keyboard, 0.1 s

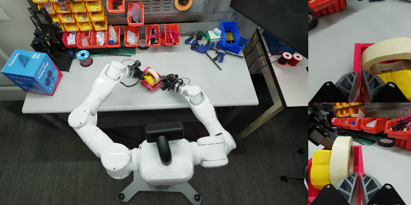R 18 1063 735, -70 29 66, 69 1 73, 3. L -98 1055 766, 48 74 48, 71 -1 -70, 2. Camera 1132, -2 89 46, 100 2 0

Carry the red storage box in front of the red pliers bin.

R> d4 r14 w1 x3 L> d4 r15 w1 x2
